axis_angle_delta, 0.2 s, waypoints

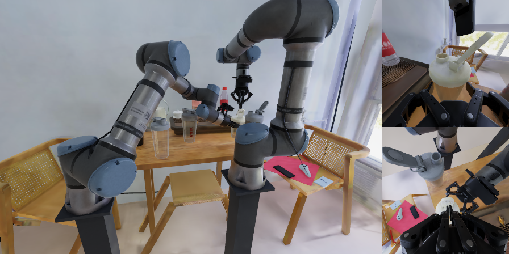R 397 -449 207, -25 9 -97, 33 94 0, 5. L 411 -440 78, 33 -83 -45, -93 -37 0, 88. Camera -571 49 455, 92 -18 -34, -20 -98 0

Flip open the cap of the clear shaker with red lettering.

right position: 1.0 1.9 2.0; rotation: 0.14 -0.25 0.96 5.9; gripper: 1.9
left position: -3.0 4.5 1.4; rotation: 0.28 0.94 0.22 7.3
